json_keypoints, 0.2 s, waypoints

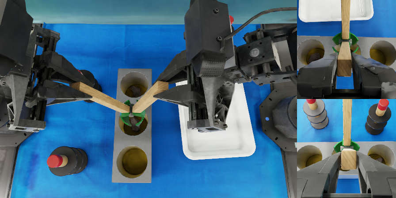R -20 -18 350, -1 77 -64, 100 0 -1, 16. L -21 110 348, 0 -75 -66, -100 -1 2, 16. Camera -136 -2 676, 29 1 -96, 2 -100 -1
{"right": {"points": [-19.0, -110.3, 426.9, -38.2, -18.3, 350.2, -2.1, -18.2, 349.7]}, "left": {"points": [-20.9, 200.9, 426.9, -39.0, 110.1, 348.5, -3.4, 110.5, 347.9]}}

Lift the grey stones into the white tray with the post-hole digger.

{"right": {"points": [-29.3, -110.8, 411.8, -39.1, -18.8, 334.8, -19.1, -18.7, 334.9]}, "left": {"points": [-28.8, 200.5, 421.8, -39.2, 110.7, 342.3, -19.2, 110.7, 342.1]}}
